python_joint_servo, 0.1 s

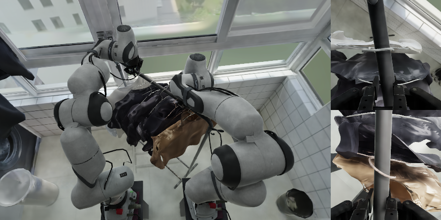R joints 25 -17 -17 -138 0 117 -39, 422 -158 1372, -7 8 -99, 73 -68 -11, 24. L joints 21 31 -37 -87 18 115 -60, 696 125 1357, 7 -3 -100, 65 -76 7, 25. Camera -142 -19 2300, 50 -3 -86, -6 -100 0
right.servo_j([0.434, -0.305, -0.303, -2.409, 0.001, 2.048, -0.684])
right.gripper.move(0.024)
left.servo_j([0.363, 0.536, -0.641, -1.514, 0.321, 2.008, -1.047])
left.gripper.move(0.025)

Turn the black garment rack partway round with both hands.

right.servo_j([0.420, -0.302, -0.306, -2.404, -0.009, 2.031, -0.668])
right.gripper.move(0.000)
left.servo_j([0.367, 0.519, -0.641, -1.539, 0.323, 2.008, -1.043])
left.gripper.move(0.000)
